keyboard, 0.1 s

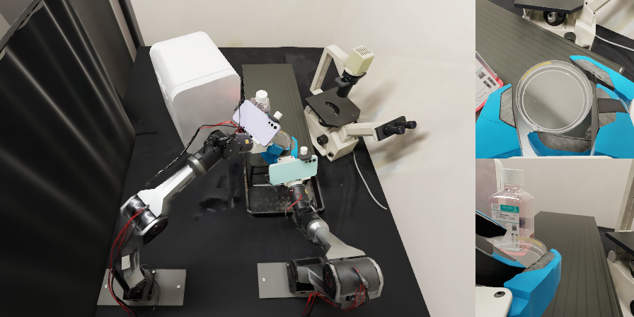R 157 731 537, -15 6 99, 99 -1 15, 99. L 153 722 538, 62 61 50, 62 1 -78, 96. Camera 964, 1 84 54, 100 -1 0

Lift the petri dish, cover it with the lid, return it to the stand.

R> x5 L> z15
